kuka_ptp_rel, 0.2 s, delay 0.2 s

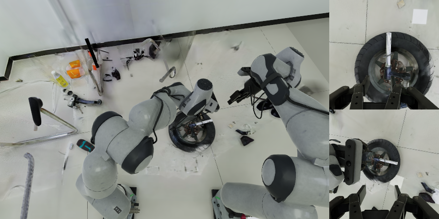R joints -7 -9 -4 -121 21 100 -43, 462 -298 350, -11 39 -91, 41 -82 -40, 64. L joints -35 19 -8 -112 4 135 28, 464 -129 178, 5 -5 -100, -96 -28 -3, 48. Camera -34 52 1195, 46 1 -89, 3 -100 0

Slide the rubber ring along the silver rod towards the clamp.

R: GRIP(64.0)
L: PTP_REL {A1 -0.12, A2 0.14, A3 0.07, A4 0.22, A5 0.28, A6 -0.31, A7 -0.01}
L: GRIP(48.0)
